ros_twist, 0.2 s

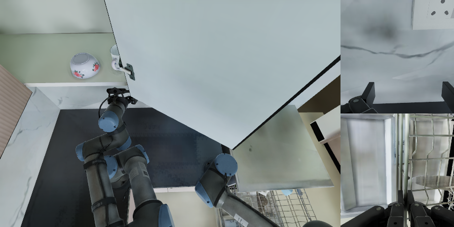R -423 -655 -246, 22 -5 -97, 97 4 22, 6. L 374 221 317, 86 -2 -52, -3 -100 0, 88. Camera -196 -12 1069, 50 -1 -86, -3 -100 0

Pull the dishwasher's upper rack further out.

right_twist: {linear: {x: -0.159, y: -0.007, z: -0.004}, angular: {x: 0.00, y: 0.00, z: 0.00}}
right_gripper: {position: 0.000}
left_twist: {linear: {x: 0.000, y: 0.000, z: 0.000}, angular: {x: 0.00, y: 0.00, z: 0.00}}
left_gripper: {position: 0.088}
